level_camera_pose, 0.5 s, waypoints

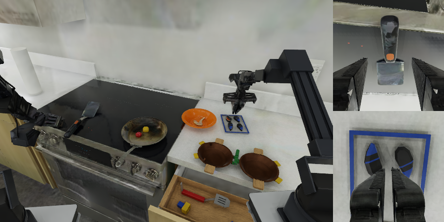R 339 539 822, 0 97 26, 100 0 0, 7. L -457 509 672, 11 81 57, -98 -1 21, 53. Camera 596, 0 54 84, 100 0 0
R585635455500597526600500500007 L386627418511581557402499521053

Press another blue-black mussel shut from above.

R580641455500597526600500498007 L386627418511581557402499521054
